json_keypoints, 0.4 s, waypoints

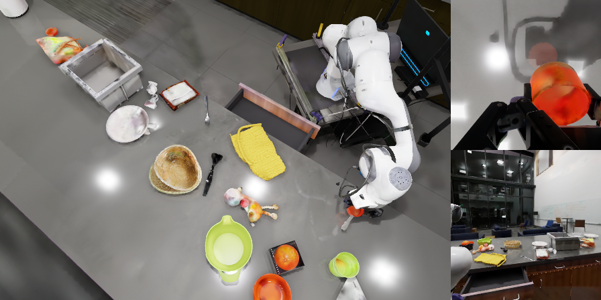R 239 684 80, 2 0 -100, -65 76 -1, 57. Camera 809 853 1235, -11 -44 -89, -96 26 -2
{"arm": {"points": [237.1, 683.0, 199.5, 264.2, 654.5, 79.8, 214.0, 712.6, 79.3]}}

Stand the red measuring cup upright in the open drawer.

{"arm": {"points": [272.3, 550.2, 257.7, 284.4, 535.6, 137.8, 260.5, 563.6, 137.6]}}
